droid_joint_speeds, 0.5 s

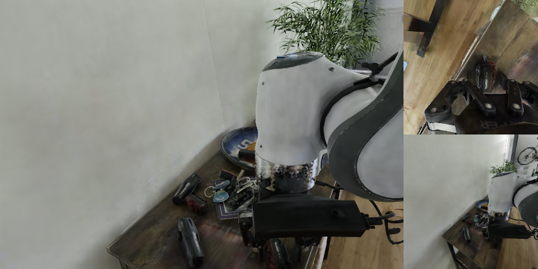R joints 5 27 4 -137 -11 165 78, 477 95 24, 0 0 -100, 86 51 0, 60. Camera 379 434 431, 53 -73 -42, -83 -56 -7

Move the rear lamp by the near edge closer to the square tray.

[0.00, 0.01, 0.00, 0.00, 0.00, 0.01, 0.00, 0.37]
